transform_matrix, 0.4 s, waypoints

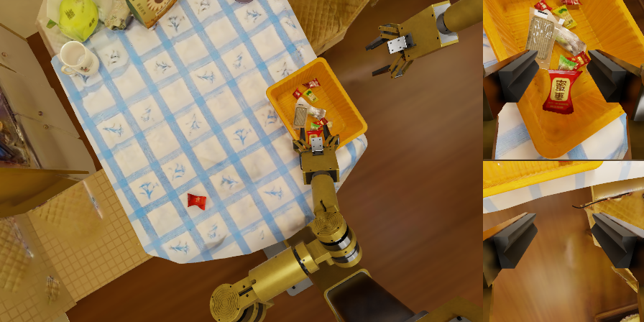R 560 -361 171, 15 7 -99, 96 -23 13, 59. L 478 -145 88, 46 -43 -78, -41 -88 24, 53. Camera 475 109 908, 4 -2 -100, -51 -86 0
right matrix: 0.214 0.965 0.154 0.560 0.971 -0.227 0.074 -0.361 0.106 0.134 -0.985 0.171; gripper: 0.059
left matrix: 0.785 -0.415 0.460 0.478 -0.212 -0.878 -0.430 -0.145 0.582 0.240 -0.777 0.088; gripper: 0.053

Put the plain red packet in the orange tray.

right matrix: 0.215 0.964 0.154 0.560 0.971 -0.228 0.073 -0.361 0.106 0.134 -0.985 0.171; gripper: 0.060
left matrix: 0.862 -0.211 0.460 0.476 -0.056 -0.943 -0.327 -0.111 0.503 0.256 -0.825 0.131; gripper: 0.064
